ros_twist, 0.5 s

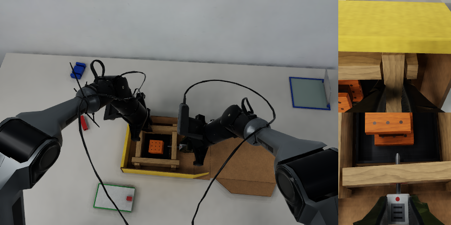R 310 -59 30, 1 51 -86, 100 -2 0, 17. L 363 55 36, -1 -34 -94, 100 0 -1, 14. Camera 14 -31 821, 45 3 -89, 6 -100 0

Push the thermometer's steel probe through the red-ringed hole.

right_twist: {linear: {x: 0.000, y: 0.000, z: 0.000}, angular: {x: 0.00, y: 0.00, z: 0.00}}
right_gripper: {position: 0.004}
left_twist: {linear: {x: 0.001, y: -0.001, z: 0.000}, angular: {x: 0.00, y: 0.00, z: 0.00}}
left_gripper: {position: 0.004}
